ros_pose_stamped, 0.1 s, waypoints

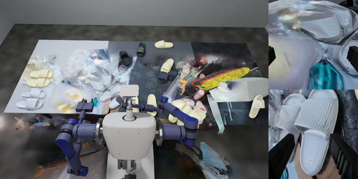R 387 92 136, 62 15 -77, -49 -70 -53, 38. L 383 437 143, 94 1 -35, 0 -100 -2, 82. Camera -183 -27 1412, 48 0 -88, 1 -100 1
right_pose: {position: {x: 0.3867, y: 0.0919, z: 0.1356}, orientation: {x: -0.878, y: 0.338, z: -0.277, w: 0.194}}
right_gripper: {position: 0.0376}
left_pose: {position: {x: 0.3827, y: 0.4372, z: 0.1426}, orientation: {x: -0.823, y: 0.006, z: -0.568, w: 0.010}}
left_gripper: {position: 0.0820}

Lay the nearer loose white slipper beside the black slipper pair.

right_pose: {position: {x: 0.4000, y: 0.1187, z: 0.1300}, orientation: {x: -0.766, y: 0.508, z: -0.265, w: 0.291}}
right_gripper: {position: 0.0367}
left_pose: {position: {x: 0.3827, y: 0.4372, z: 0.1427}, orientation: {x: -0.823, y: 0.006, z: -0.568, w: 0.011}}
